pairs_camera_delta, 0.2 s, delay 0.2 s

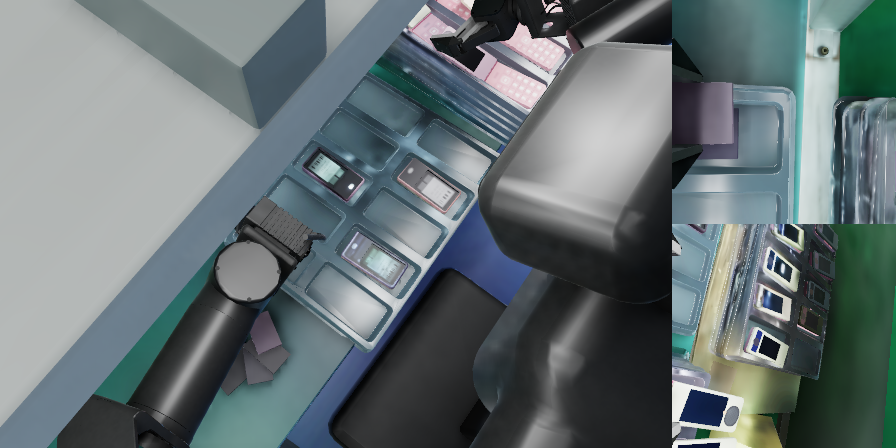R 159 -323 856, -75 -14 65, 39 -88 26, 107. L -110 49 920, -16 18 97, 56 -79 24, 47. Camera 944, 0 -30 -95

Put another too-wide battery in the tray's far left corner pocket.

L: position x=+11 y=-12 z=+21 rotation rx=-0.4 ry=+0.5 rz=+1.1 grip=-6
